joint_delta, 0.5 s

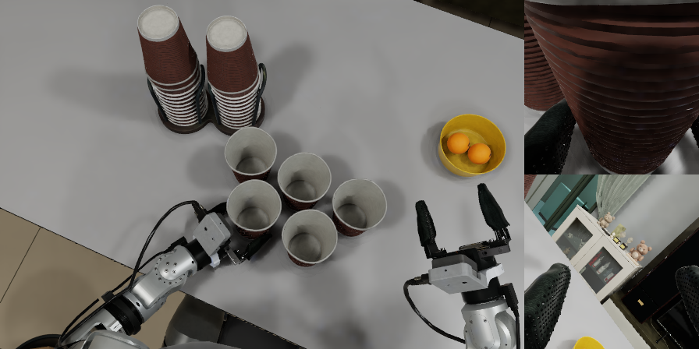R joints -4 -51 -3 -7 19 -15 25, 351 -167 279, 77 61 20, 34 -65 68, 74. L joints 11 30 -26 0 -20 -7 -8, 287 93 41, 84 -51 -18, -51 -86 0, 71. Camera 67 -16 961, 31 13 -94, 38 -92 0

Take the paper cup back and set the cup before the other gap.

R501500499499500498500501 L513505501491499496496507
